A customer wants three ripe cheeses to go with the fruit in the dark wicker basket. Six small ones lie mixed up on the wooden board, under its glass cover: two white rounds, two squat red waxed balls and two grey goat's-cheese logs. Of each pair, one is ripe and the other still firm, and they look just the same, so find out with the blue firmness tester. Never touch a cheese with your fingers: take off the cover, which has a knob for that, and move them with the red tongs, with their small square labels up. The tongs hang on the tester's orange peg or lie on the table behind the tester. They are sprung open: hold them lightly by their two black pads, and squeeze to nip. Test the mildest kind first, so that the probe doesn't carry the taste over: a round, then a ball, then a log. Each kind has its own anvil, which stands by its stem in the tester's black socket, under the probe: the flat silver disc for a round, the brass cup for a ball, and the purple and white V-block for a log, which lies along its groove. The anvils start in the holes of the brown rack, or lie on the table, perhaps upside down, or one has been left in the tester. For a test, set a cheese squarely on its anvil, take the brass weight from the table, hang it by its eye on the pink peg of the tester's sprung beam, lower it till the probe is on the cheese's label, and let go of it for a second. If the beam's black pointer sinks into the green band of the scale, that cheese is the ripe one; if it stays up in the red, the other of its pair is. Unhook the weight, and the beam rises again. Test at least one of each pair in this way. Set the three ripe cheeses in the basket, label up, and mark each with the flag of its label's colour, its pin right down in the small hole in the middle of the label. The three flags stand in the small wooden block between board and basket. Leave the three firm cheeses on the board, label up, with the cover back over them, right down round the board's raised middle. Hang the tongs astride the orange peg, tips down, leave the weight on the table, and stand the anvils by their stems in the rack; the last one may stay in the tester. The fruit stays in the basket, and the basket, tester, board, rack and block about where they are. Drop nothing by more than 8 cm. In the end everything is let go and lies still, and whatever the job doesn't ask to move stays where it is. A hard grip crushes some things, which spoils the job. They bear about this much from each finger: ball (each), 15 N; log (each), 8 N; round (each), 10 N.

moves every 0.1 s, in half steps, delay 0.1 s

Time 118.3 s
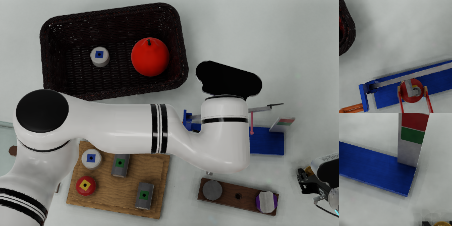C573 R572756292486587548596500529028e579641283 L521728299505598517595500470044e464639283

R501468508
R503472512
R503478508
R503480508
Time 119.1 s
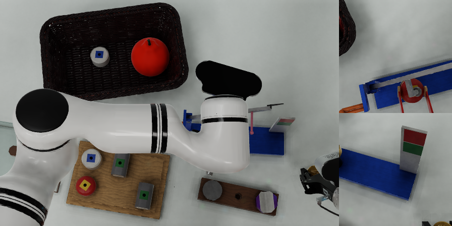C573 R571748291486587547596500529028e579634285 L521728300505598517595500470044e464639283

R503488508 Le500488504
R503494508
R503496506
R502498504
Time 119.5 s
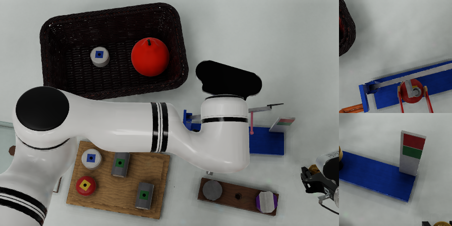C573 R571747292486587547596500529028e579633285 L521728300505598517595500470044e464638284

R502498504
R502498504
hold
hold
hold
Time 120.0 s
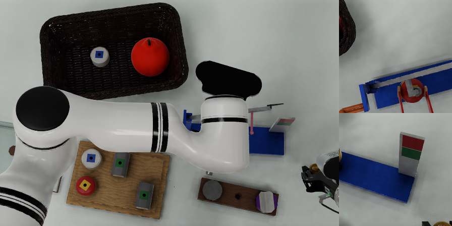C573 R572747292486587548596500529028e578632285 L521728299505598517595500470044e464637284

hold
R476484504 L500476500
R453470511500498500490 L500454500
R437464514 L492458481
R441466512500494500490 L484470459
R439466510498494500490 L465488457498504500490
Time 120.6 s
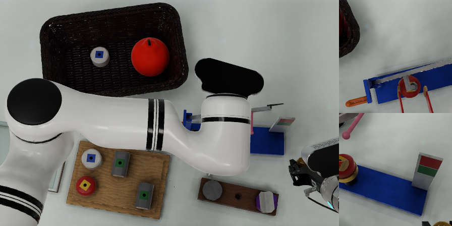C573 R563741295485586548595500530028e571626286 L520721296505598517595500470044e463634285

R441466510 L451498469500508500490
R441464512500496500490 L437506478500510502486
R441464510 L436506484500512502489
R464480506e438472486 L459504494500506500491
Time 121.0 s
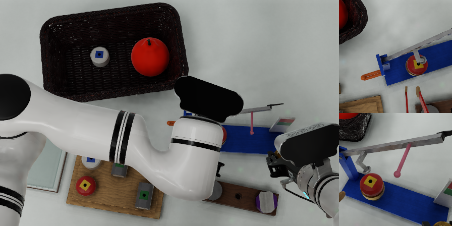C573 R551733297484587547595500532028e560616286 L510720289506598516593500463036e454634286

R470484505500496500490e436474482 L467504495500504500509
R462482502500494498490 L465504492500506500509
R458478504 L461506490500506500506
R480490500e453482477 L478502496
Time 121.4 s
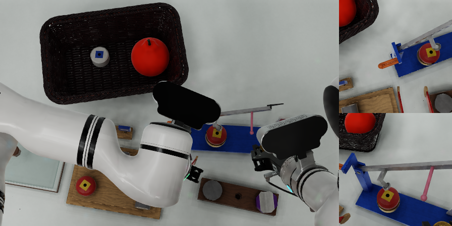C573 R544729299483586548595500532028e547610281 L503721288507598516591500459045e446634286

R484492500498494498490e474486485 L482502498500504500500
R484492500 L481502496
R478488504 L479504494500502500500e477512494
R484490502e464492478 L483502496e481512494
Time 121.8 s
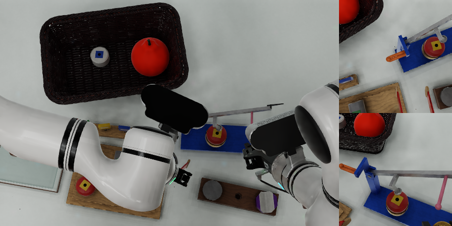C573 R540727300483587546594500535028e540606277 L499721287508598516590500457046e441634285

R488492503e459496474 L486502497500502500500
R488498497 L488502499
R488498499 L488502499500502500500
R490496499 L488502497
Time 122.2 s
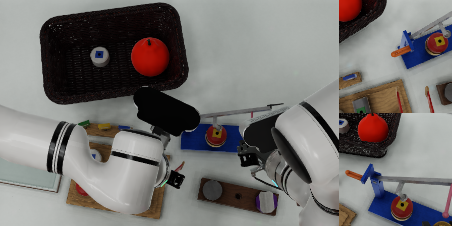C573 R537725300483587547594500535028e534604273 L496722286508598516589500455046e438635284

R492496501e465502473 L490502497500502500500
R496498500e468506477 L496502498
R495502494500494498490
R500502496
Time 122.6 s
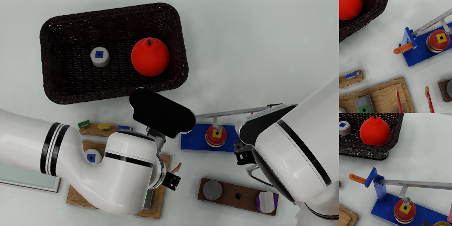C573 R536724301483587547594500535028e530603270 L495722285508598516589500454046e437635284

hold
R502502496
R502502496
hold
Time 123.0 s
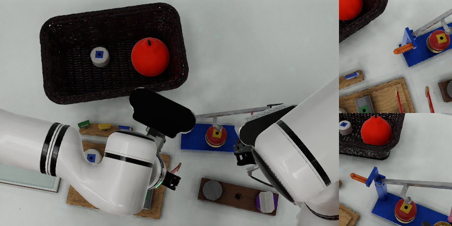C573 R536724301482587547594500535028e530603270 L495722285508598516589500454046e437635284

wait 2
R501500510
R500500520
R501498530e493500495
R501498532e489502493
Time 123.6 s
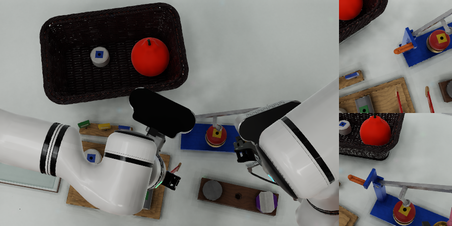C573 R536724303483587546594500535028e531603270 L495722285508598516589500454046e437635284

R506518521
R514536515
R522552502
R522550498
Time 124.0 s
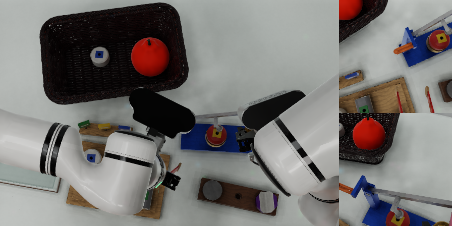C573 R538729308482587547594500535028e530608271 L495722285508598516589500454046e437636284

R514536495e496544504
R508530497e494536501
R504528498
R506526497
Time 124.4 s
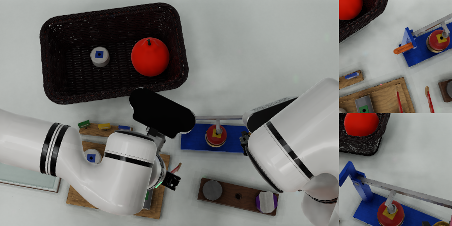C573 R541736307482587547594500535028e530617273 L495722285508598516589500454046e437636284

R504522500
R504518500
R502510500
R502508500
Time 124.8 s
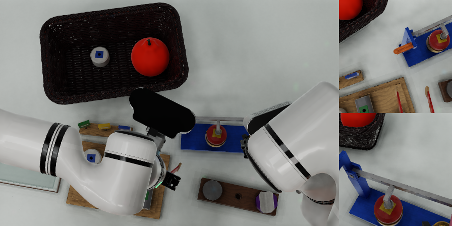C573 R541740307482587546594500535028e531621274 L495722285508598516589500454046e437636284

R502510502
R502512502e515510511
R502512502e515508511
R502508502
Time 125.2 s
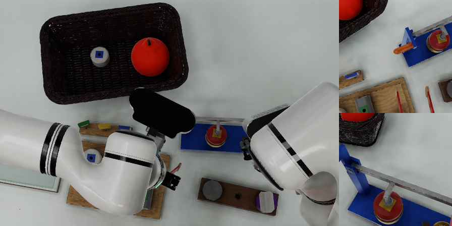C573 R541742307482587546593500536028e532623275 L495722285508598516589500454046e437636284

R500504504502500500514
R500502502500500500512
R502500500500500500510
hold
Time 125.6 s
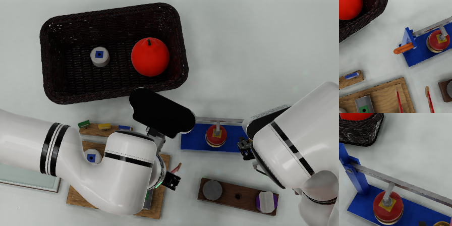C573 R541743307482587547593500536038e533624275 L495722285508598516589500454046e437636284

hold
hold
hold
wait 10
R500500500500500500461
